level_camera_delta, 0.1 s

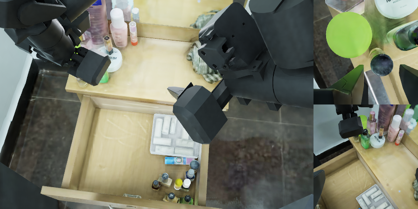R 53 396 243, -59 65 48, 62 0 78, 86. L -175 603 378, 9 98 17, 88 0 -48, 33. Camera 684, 0 90 43, 100 0 0

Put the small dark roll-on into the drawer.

R500500500500500500500 L503522501500499501501
